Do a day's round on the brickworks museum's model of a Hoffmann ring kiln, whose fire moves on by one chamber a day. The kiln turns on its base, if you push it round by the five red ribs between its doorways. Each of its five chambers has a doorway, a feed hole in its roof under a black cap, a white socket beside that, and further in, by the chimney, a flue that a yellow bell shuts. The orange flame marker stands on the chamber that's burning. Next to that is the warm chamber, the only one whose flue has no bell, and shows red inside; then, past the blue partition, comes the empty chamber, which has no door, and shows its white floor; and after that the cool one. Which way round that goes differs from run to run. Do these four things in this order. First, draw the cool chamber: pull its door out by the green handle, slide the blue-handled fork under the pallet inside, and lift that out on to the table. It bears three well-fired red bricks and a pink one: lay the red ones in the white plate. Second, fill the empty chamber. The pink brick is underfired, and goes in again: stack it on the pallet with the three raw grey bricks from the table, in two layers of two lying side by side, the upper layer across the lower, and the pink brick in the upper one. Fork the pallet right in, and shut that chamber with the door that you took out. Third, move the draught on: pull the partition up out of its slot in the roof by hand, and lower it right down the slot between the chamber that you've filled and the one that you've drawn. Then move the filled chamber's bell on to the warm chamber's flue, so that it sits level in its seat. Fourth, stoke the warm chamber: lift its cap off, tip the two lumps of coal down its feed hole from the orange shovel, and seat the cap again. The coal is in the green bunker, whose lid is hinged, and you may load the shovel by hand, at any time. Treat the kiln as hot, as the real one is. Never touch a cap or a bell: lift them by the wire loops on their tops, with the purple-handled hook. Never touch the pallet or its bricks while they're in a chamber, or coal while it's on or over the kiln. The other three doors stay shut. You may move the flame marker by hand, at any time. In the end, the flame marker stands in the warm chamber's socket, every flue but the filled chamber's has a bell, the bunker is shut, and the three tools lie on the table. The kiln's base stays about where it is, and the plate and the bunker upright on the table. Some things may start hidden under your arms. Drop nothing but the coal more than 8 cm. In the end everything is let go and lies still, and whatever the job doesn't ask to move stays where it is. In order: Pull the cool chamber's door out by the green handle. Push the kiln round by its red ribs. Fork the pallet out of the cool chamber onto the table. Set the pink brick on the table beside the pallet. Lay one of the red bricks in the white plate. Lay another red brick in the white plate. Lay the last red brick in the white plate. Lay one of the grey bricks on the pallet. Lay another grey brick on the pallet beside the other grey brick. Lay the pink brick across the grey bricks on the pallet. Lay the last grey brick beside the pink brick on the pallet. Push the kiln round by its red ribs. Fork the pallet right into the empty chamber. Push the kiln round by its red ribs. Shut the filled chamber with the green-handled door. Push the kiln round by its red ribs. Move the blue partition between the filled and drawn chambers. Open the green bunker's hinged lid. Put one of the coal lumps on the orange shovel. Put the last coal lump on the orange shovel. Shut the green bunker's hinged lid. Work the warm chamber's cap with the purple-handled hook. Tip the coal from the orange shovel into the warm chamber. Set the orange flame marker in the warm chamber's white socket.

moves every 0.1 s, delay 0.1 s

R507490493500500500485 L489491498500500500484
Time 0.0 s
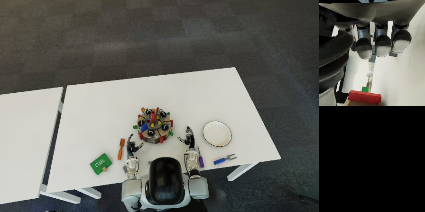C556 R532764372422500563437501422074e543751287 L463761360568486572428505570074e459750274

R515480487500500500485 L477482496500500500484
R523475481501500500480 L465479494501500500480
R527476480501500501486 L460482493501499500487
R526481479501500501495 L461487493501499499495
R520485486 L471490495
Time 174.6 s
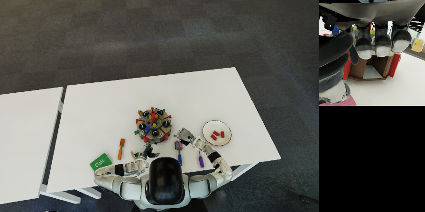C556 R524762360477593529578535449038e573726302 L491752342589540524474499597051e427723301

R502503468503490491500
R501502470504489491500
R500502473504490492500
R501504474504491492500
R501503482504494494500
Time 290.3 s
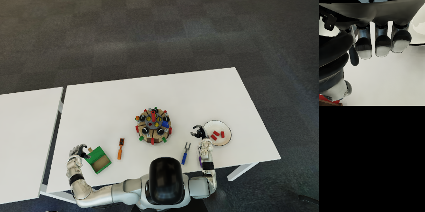C556 R547759375425553540449492415032e557745295 L394749337543587523449503586053e420702276

L497495502
L498496502
L499497502
hold
hold
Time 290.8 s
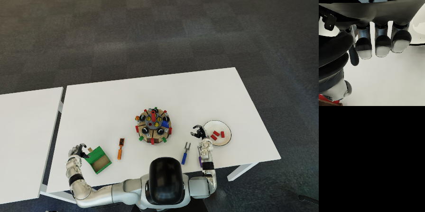C556 R547759375425553540449492415032e557745295 L393748337543587524449501586053e420702276

hold
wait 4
L502506499
L504511499
L506515500
L506518499
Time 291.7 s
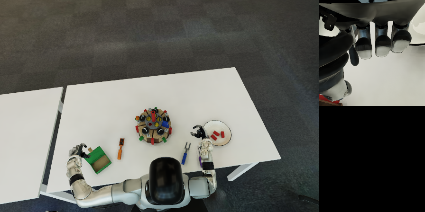C556 R547759375425553540449492415032e557745295 L393750338542587525449500586053e420703276

L504513498
L503508498
L505502496
L507501493
L509497493
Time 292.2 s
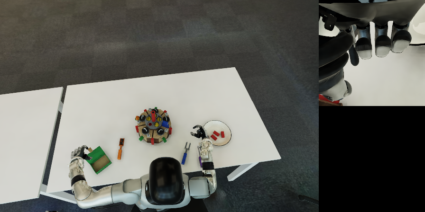C556 R547759375425553540449492415032e557745295 L395754334541589522448503586053e420703275

L511492497
L512491498503500499500
L512491498503500499500
L512491497504501499500
L511492495504501499500
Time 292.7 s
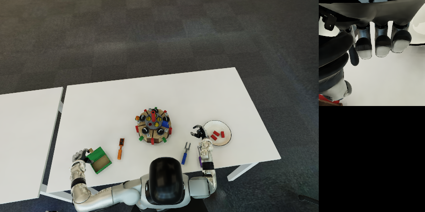C556 R547759375425553540449492415032e557745295 L398752330542588523448502585053e421699270

L511493494503501500500
L511495493
L512497490
L513498489
L514500488
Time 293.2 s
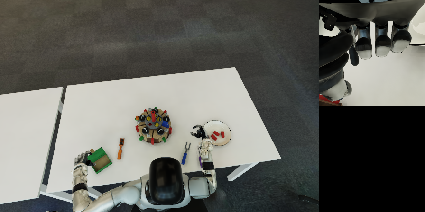C556 R547759375425553540449492415032e557745295 L403751326542588524448502585053e423699263

L513501487
L514504485
L515507482
L517512481
L518515480499500500500
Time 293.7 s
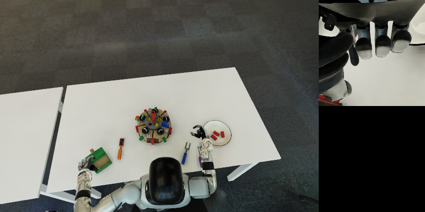C556 R547759375425553540449492415032e557745295 L408754320541588525448500586053e425699258

L518520480
L516523480
L515526481
L514528482e504514492
L511527485e503515494
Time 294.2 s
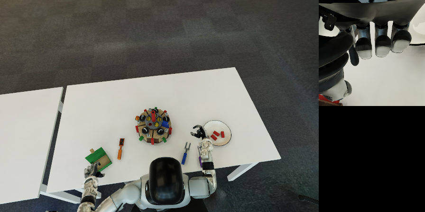C556 R547759375425553540449492415032e557745295 L415763314541588525449499586053e427702254

L509526487
L505520489
L504515490
L503508492
L503505494
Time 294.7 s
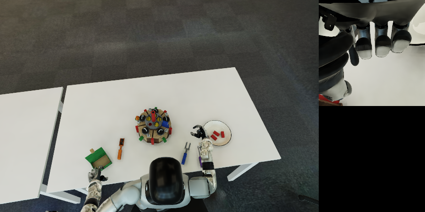C556 R547759375425553540449492415032e557745295 L416769312541588524449500586053e427705254

L502503495
L502503495
L502490492
L503477488
L504479494
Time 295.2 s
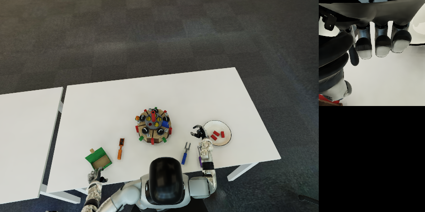C556 R547759375425553540449492415032e557745295 L416767308540589522448503585053e428704253

L504486504503501499500
L503495503
L503498500
L503499499
L502500498
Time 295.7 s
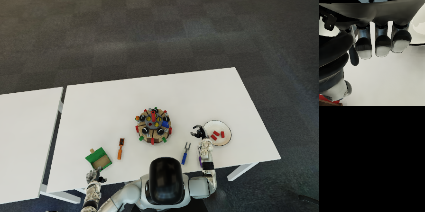C556 R547759375425553540449492415032e557745295 L417764309541588523449501586053e429701251

L501500498
hold
hold
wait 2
L487494503
L474487505
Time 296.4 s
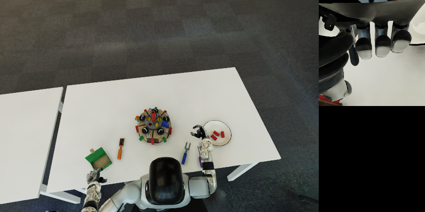C556 R547759375425553540449492415032e557745295 L416763310542588523450502586053e429700251

L463482507
L473486505
L474485509
L472483513
L464479517
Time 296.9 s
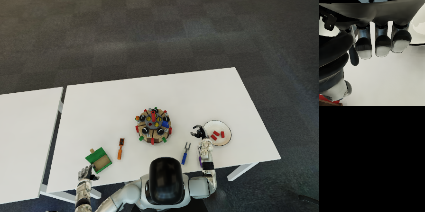C556 R547759375425553540449492415032e557745295 L404756313542588522450502587053e426700257

L460473524502499501500
L456469530503498501500
L462471531
L468477527
L474482524
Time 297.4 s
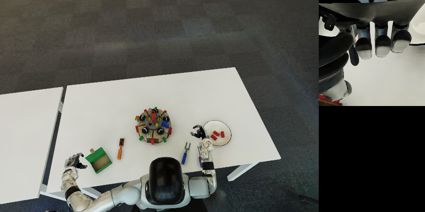C556 R547759375425553540449492415032e557745295 L390746326542587525451499587053e421700268

L490489527499498500500
L503502524497498500500
L507505515496499500500
L515508511
L522512506
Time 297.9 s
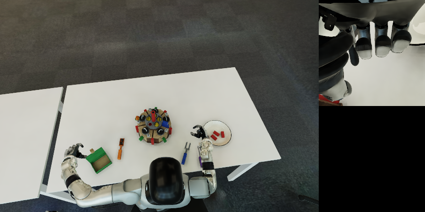C556 R547759375425553540449492415033e557745295 L391747334543588521449504586053e420700276

L520504510
L511493514505501501500
L500490510504500502500
L498492507503499502500
L500498505
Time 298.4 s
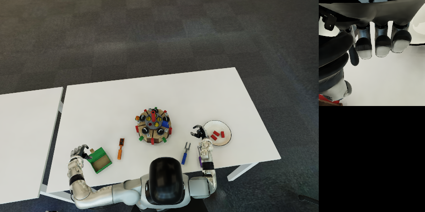C556 R547759375425553540449492415033e557745295 L396748336543588522450503586053e420699275

L503504503
L505510499
L505514497
L503510497
L500505498
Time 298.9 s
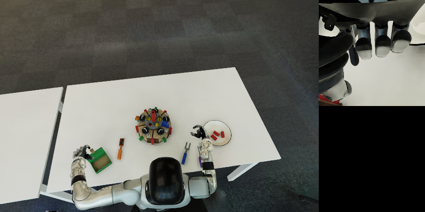C556 R547759375425553540449492415033e557745295 L398752335543587524449501586053e420699273

L502500496
L504499493
L506496492
L508492495
L508492494
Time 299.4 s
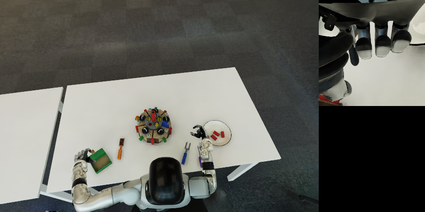C556 R547759375425553540449492415033e557745295 L401753330542587523448502585053e421699269

L509493494
L509494493
L510496491
L510498489
L511500488
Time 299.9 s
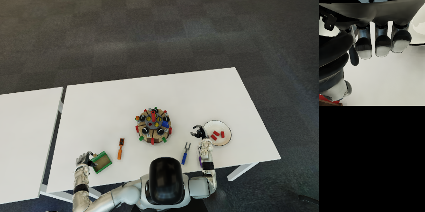C556 R547759375425553540449492415033e557745295 L404752326542587524448502585053e423699263

L512502487500502501500
L513505484
L514510482e508506482
L516514481e509507482
L516519481
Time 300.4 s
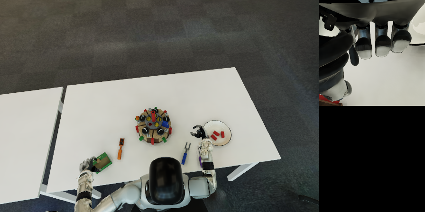C556 R547759375425553540449492415033e557745295 L410755319543587525448500586053e426700256

L515522482
L509516488
L507516490
L506516491
L506518491
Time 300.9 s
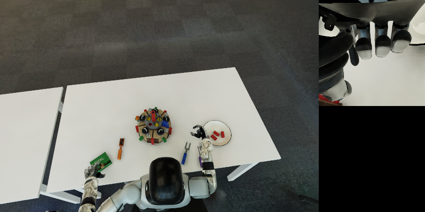C556 R547759375425553540449492415033e557745295 L415762314542587525449500586053e428702253

L504513492
L502512493
L501511494
L501511494
L501511494
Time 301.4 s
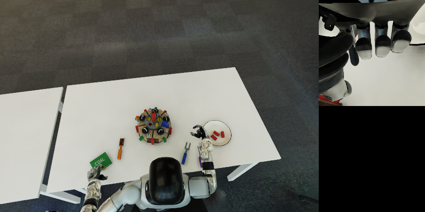C556 R547759375425553540449492415033e557745295 L417766313543587525450500586053e428704253

L501510495
L501510495
L501509495
L501507495
L501507494497500500500
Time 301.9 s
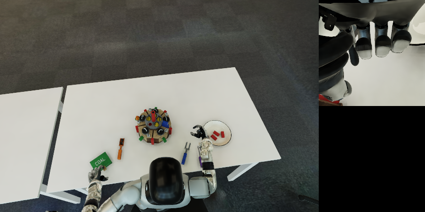C556 R547759375425553540449492415033e557745295 L417768313542587527450498586053e428706253

L501506494496500500500
L501505494496500500500
L501505494496501500500
L500505493496500500500
L500505494496500500500
L501505494497500500500
L501505493497500500500
L501505494497500500500
L500505494496500500500
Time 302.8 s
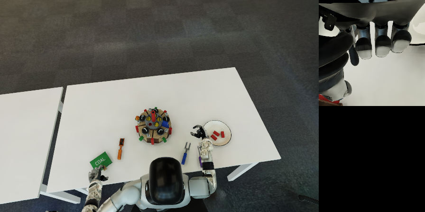C556 R547759375425553540449492415033e557745295 L417768313541587527450497587054e428706253

L501505494496500500500
L500505494497500500500
L500504495
L500504495
L502504495
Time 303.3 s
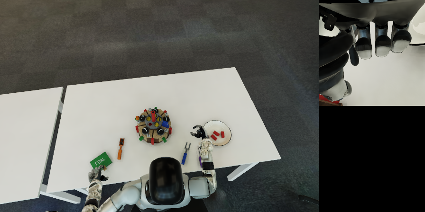C556 R547759375425553540449492415033e557745295 L417768313541587527450497587054e428705253

L502504495
L501504495
L501504495497500499500
L501504495497500499500
L501503495
L501503495
L502504495497500499500
L502504495497500499500
L502504495497500499500
L501504495497500499500
L501504495497500499500
L501504495497500499500
L502491491497500499500
L502479488497500499500
L500480493
L500484506504500500500
L501490511506501500500
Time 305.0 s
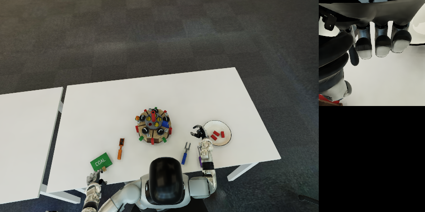C556 R547759375425553540449492415033e557745295 L417765307541589520449504586054e429701251

L501494507505500500500
L501495506504500500500
L501495506504500500500
L501496505503501500500
L500497504
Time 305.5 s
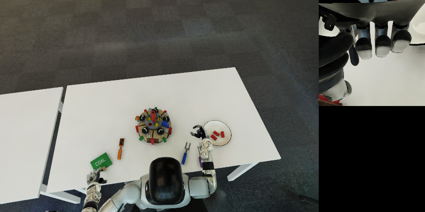C556 R547759375425553540449492415033e557745295 L417764308542588522450502586054e429701250

L500498502
hold
hold
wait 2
R509499499502501492500
R517499498503503484500
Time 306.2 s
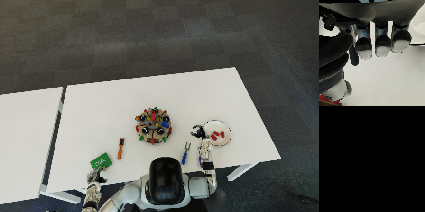C556 R548759375426554540448493415033e558744294 L417764309542588523450501587054e429701250

R522497497504504478500
R520495496505504477500
R521494494505503476500
R521493493506503476500
R520491492506502476500
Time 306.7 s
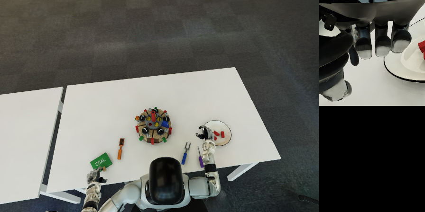C556 R558757372452573548446519418033e562743290 L417764309542588523450501587054e429701250

R518490491506501476500
R518489490506500476500
R517488490507499476500
R514487490507498476500
R513486489507497476500
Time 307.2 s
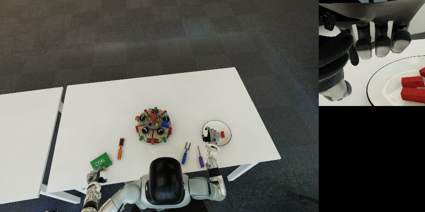C556 R564753368476581554456541420033e566740284 L417764309542588523450501587054e429701250

R511487488507496476500
R510487488507495476500
R507487488507494477500
R506487487506494477500
R505488487506493477500
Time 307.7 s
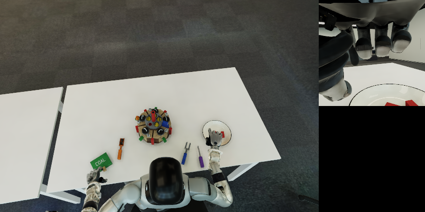C556 R567749362500580561483560422033e571735277 L417764309542588523450501587054e429701250

R504487487507492477500
R502489487506491478500
R501490487506490478500
R499492487505489478500
R498494486505489478500
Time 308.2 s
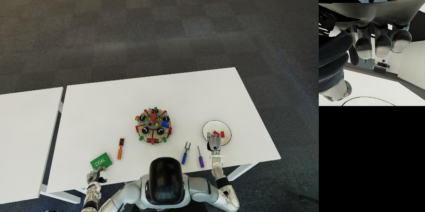C556 R567747355514573567516565426033e574728271 L417764309542588523450501587054e429701250

R496495486504488479500
R495497486504487480500
R494500486503486480500
R494502485502485480500
R494505485501485481500
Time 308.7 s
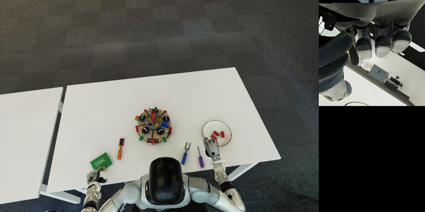C556 R563747349517566573546560435033e576722267 L417764309542588523450501587054e429701250

R495508485500485481500
R495511485499484482500
R495513484498484483500
R495516483497483484500
R495518483496483484500
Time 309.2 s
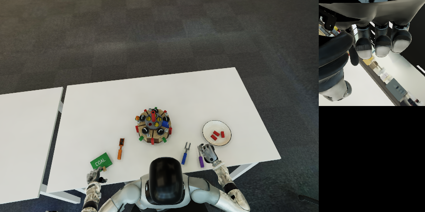C556 R559751342514562577574545450033e578717267 L417764309542588523450501587054e429701250

R496520483495483485500
R497522482493483485500
R499523481492483486500
R500523482492482486500
R501524482491482487500
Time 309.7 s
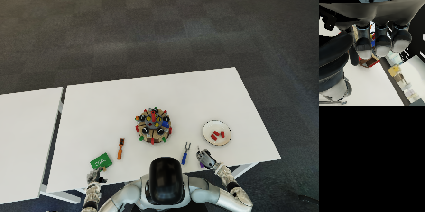C556 R556759335505566575593524472033e580713269 L417764309542588523450501587054e429701250

R502524483490483488500
R504518487492490491500
R506516489492491492500
R506514490493491493500
R507514490493491493500e503493513
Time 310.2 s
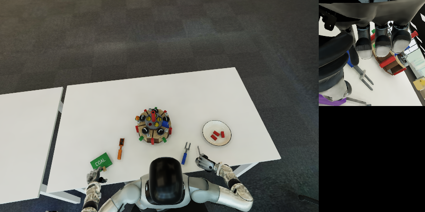C556 R555766331498574568599509493033e581711274 L417764309542588523450501587054e429701250

R506512491494494495500e503492511
R506510493495495496500
R506510493494496497500
R508510493494495495500
R508510493493494494500
